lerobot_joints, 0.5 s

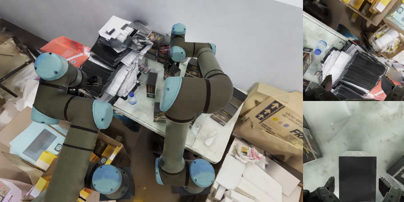R joints 82 -64 85 -112 -90 -40, 664 -167 143, 1 0 -100, -55 84 0, 80. L joints 74 -126 113 -103 -82 -14, 370 279 409, 46 2 -89, -1 100 2, 87. Camera -103 23 1041, 50 -3 -86, -6 -100 0
{"right_j1.pos": 82.1, "right_j2.pos": -64.2, "right_j3.pos": 85.3, "right_j4.pos": -112.1, "right_j5.pos": -90.2, "right_j6.pos": -40.2, "right_grip.pos": 91, "left_j1.pos": 73.5, "left_j2.pos": -126.4, "left_j3.pos": 112.7, "left_j4.pos": -102.8, "left_j5.pos": -82.0, "left_j6.pos": -14.0, "left_grip.pos": 100}

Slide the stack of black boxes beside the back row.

{"right_j1.pos": 82.1, "right_j2.pos": -63.7, "right_j3.pos": 85.7, "right_j4.pos": -112.8, "right_j5.pos": -90.2, "right_j6.pos": -40.3, "right_grip.pos": 92, "left_j1.pos": 73.5, "left_j2.pos": -126.4, "left_j3.pos": 112.7, "left_j4.pos": -102.8, "left_j5.pos": -82.0, "left_j6.pos": -14.0, "left_grip.pos": 100}
